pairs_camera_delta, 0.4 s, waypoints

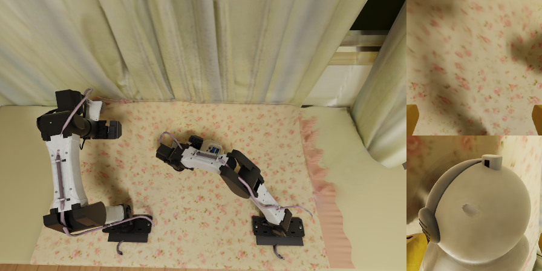R -35 68 1007, 31 -22 92, 29 -90 -32, 94. L -364 -18 796, 2 4 100, 100 0 -2, 94. Camera 975, -2 -51 -86

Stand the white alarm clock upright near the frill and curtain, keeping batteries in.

R: position x=+11 y=-2 z=+22 rotation rx=-0.6 ry=+1.2 rz=-1.4 | L: rotation rx=+0.1 ry=-0.1 rz=+0.1 grip=+1
